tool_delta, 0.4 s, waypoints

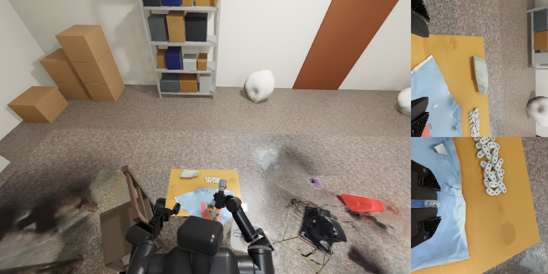R 130 1269 526, 12 85 51, 97 1 -24, 11. L -219 1111 416, 15 60 79, 99 -2 -17, 82. Camera 1309, 1 75 67, 100 -1 0

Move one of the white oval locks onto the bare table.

R575519552501503496489
